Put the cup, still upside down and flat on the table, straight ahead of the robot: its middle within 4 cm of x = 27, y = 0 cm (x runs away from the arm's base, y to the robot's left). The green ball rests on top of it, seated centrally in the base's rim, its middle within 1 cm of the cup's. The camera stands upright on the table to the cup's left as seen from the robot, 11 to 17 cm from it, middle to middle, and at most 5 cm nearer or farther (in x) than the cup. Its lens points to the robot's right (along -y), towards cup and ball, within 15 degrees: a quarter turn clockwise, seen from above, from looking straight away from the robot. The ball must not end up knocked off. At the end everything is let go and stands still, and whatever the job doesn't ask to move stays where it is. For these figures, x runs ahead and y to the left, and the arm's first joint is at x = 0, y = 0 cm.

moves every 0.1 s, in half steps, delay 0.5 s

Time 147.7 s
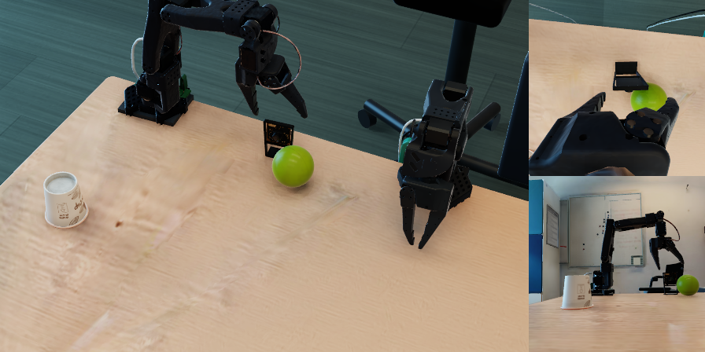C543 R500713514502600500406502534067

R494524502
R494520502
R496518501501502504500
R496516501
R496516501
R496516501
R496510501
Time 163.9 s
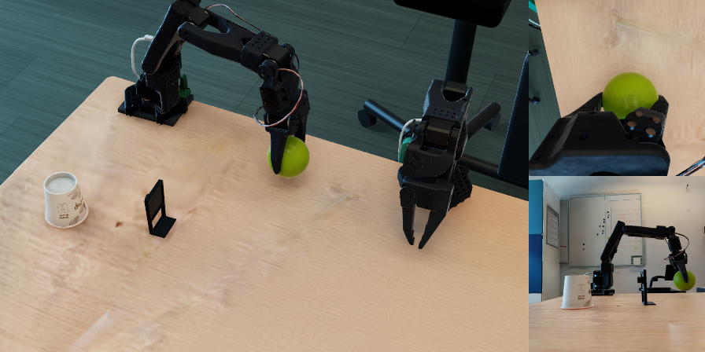C543 R510724504518598489554499584056

R436484492498528499500
R431484490498534499500
R450488493498524499500
R454488490498524499500
R443488486500534500500
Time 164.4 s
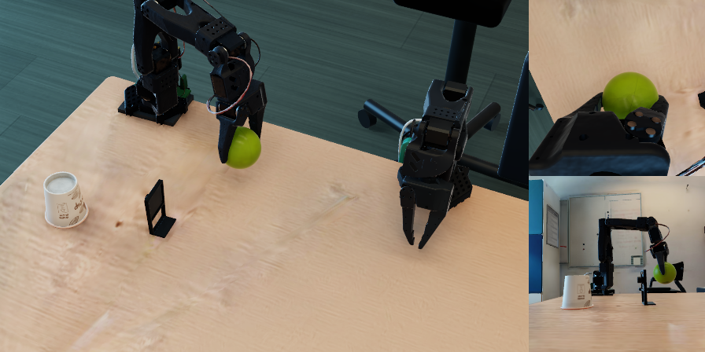C543 R492720502515598486569499572056

R437488482500540500500
R440488483498538501500
R440486483498538501500
R441486481498538501500
R440486477498538501500
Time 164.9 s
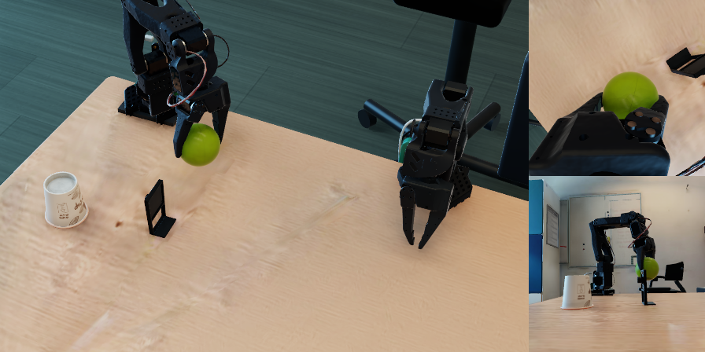C543 R478717499512598482585499553056

R439484475498538501500
R437484473498538501500
R434484470498538501500
R434484470498536501500
R439486473498530501500
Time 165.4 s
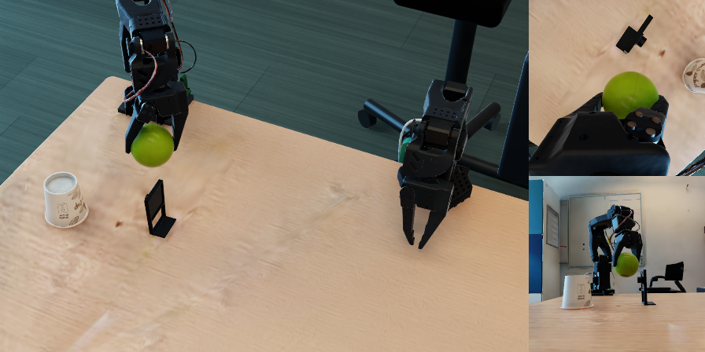C543 R462714495505598479598500521056

R450488476498524501500
R459494480498518501500
R469498484498514501500
R474500486498512501500
R478498489498508501500
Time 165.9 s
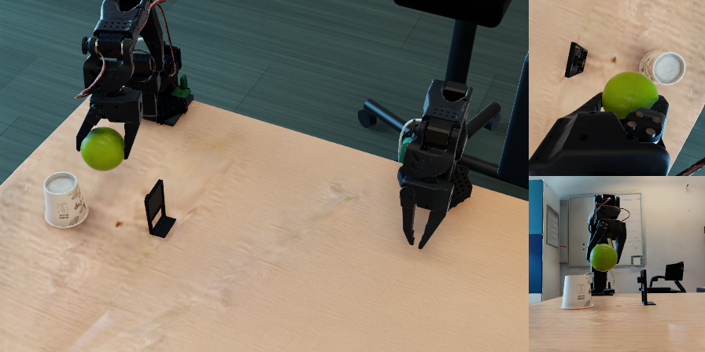C543 R446711488497598478599500488056

R481498491500506500500
R483496492498506501500
R483496492498506501500
R485496492498506501500
R485498492498506501500
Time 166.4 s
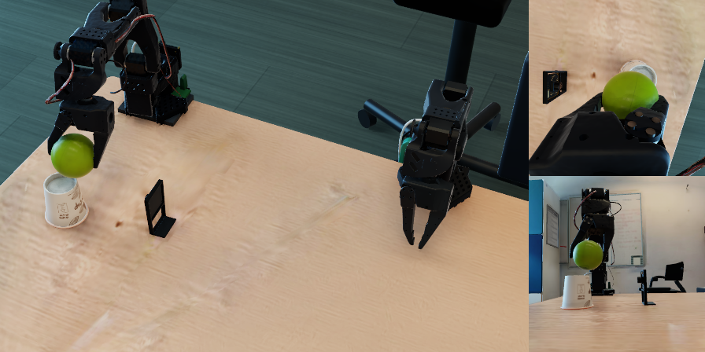C543 R437711484494598479597500475056

R490498494
R493496498
R498494499
R498494499
R498496499
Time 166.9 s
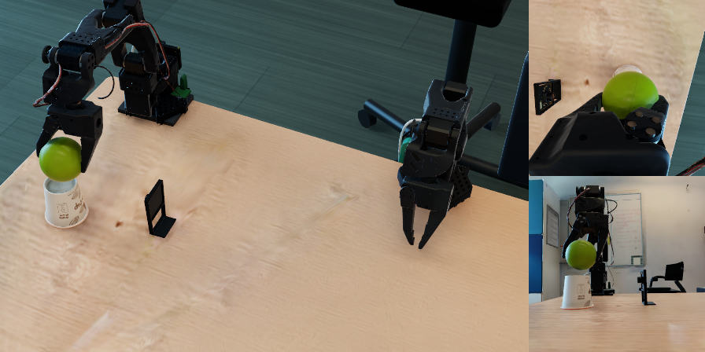C543 R433711482493598479595500470057

hold
hold
hold
hold
hold
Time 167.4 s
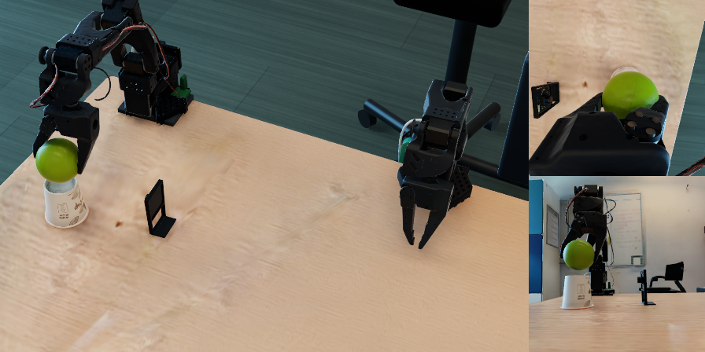C543 R433711482493598479595500469057

R498506501
R498512501
R498516501500502500500
R497518503
R496518501
R498514501
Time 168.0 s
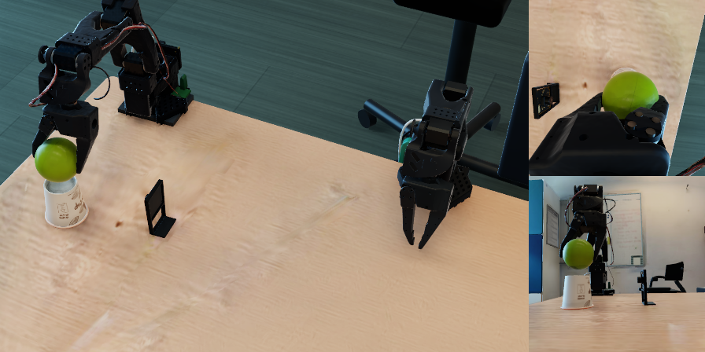C543 R432711481493597478595500469057

R501508502
R501504502
hold
hold
hold
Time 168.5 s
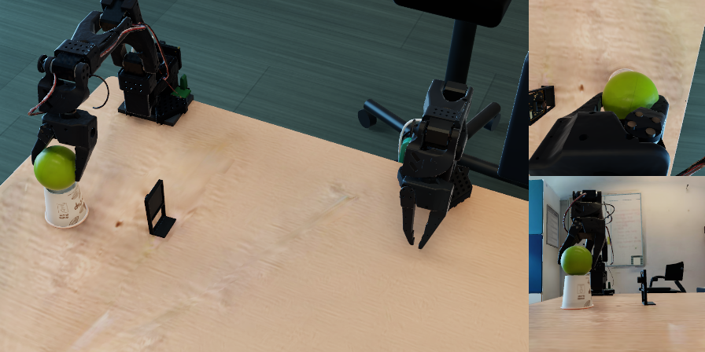C543 R432715481492597479595500468057

R500500500500500500522
R500500500500500500522
R500502500500502500516
R501502502
hold
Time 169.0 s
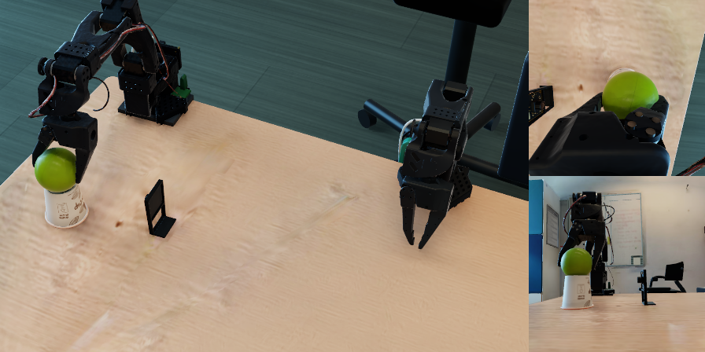C543 R432715481493598479595500468057

hold
hold
R510500497502496499500
R517498493502492499500
R515474496498492501500
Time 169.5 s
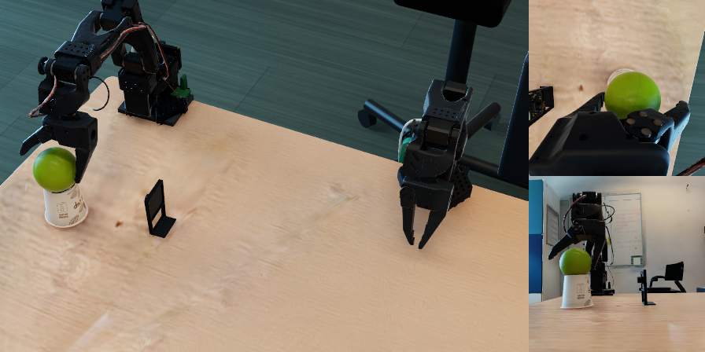C543 R432715481492597479595500468077

R510448499496494501500
R512424515486498504500
R515408527477498506500
R513438517483496505500
R507478502492496502500
R506498498
R506500498
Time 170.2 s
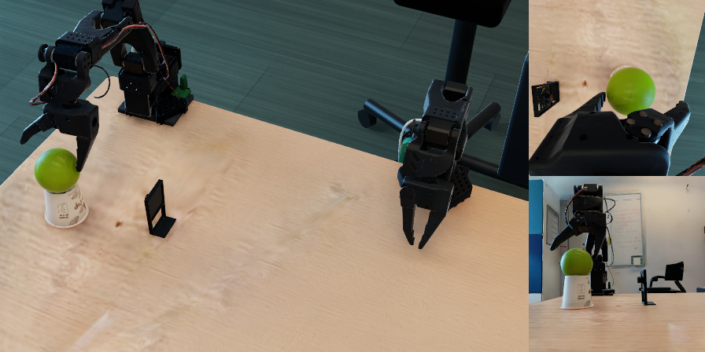C543 R433709483493597478595500469077

R506500498
R506500498
R504500499
hold
hold
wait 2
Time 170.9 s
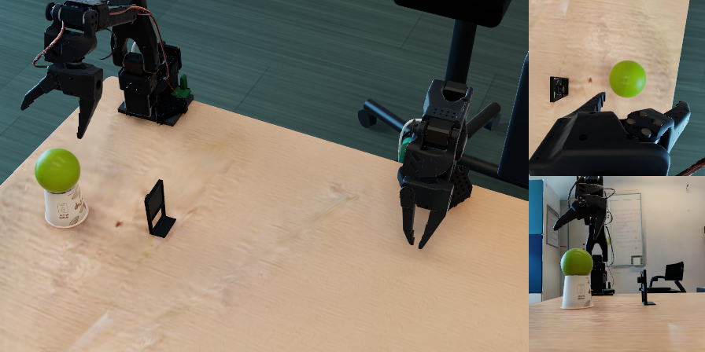C543 R434699486490595469595500469077

hold
hold
hold
hold
hold
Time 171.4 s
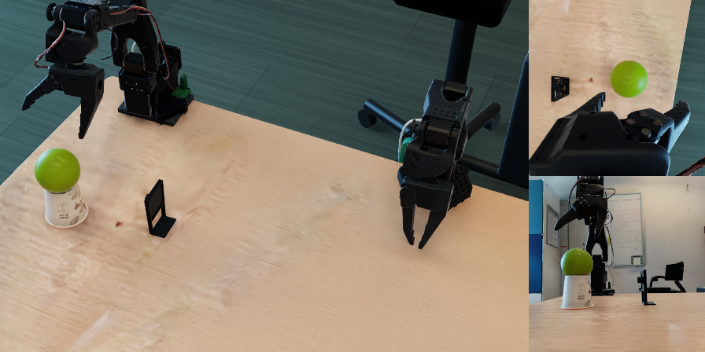C543 R434699486490595469595500470077

hold
hold
hold
hold
hold
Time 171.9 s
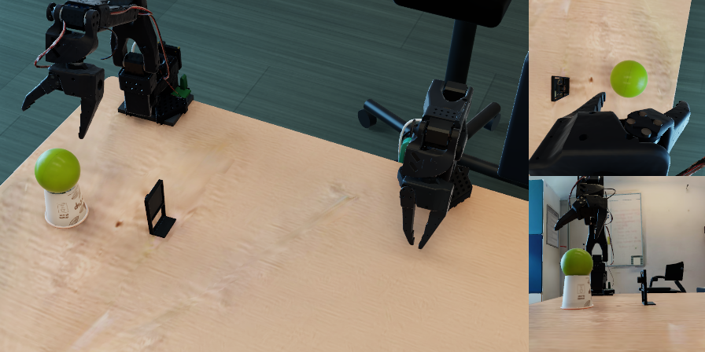C543 R434699486490595469595500470077

done
